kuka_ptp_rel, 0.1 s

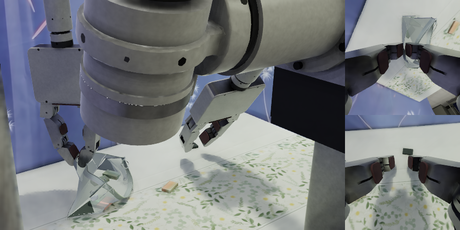R joints -23 93 152 103 28 -94 -54, 545 -94 46, 61 -7 -79, -11 -99 0, 50. L joints 163 -111 -73 -40 154 71 45, 572 241 77, -3 -3 -100, -78 -62 4, 18. Camera -342 628 582, 75 -55 -37, -59 -81 0

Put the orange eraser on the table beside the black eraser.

R: PTP_REL {A1 0.96, A2 0.34, A3 2.80, A4 -1.08, A5 3.87, A6 2.29, A7 -5.53}
R: GRIP(53.8)
L: GRIP(18.3)
